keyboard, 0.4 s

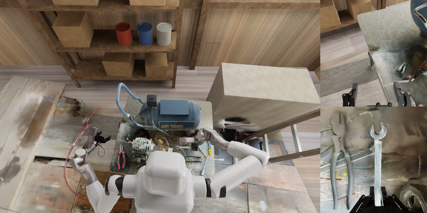R 240 1324 411, -17 99 1, 0 -1 100, 12. L -413 1208 468, 33 57 75, 91 1 -42, 70. Camera 1370, -1 86 51, 100 1 0

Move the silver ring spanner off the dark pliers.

R> a8 f21 s1 e2 x12
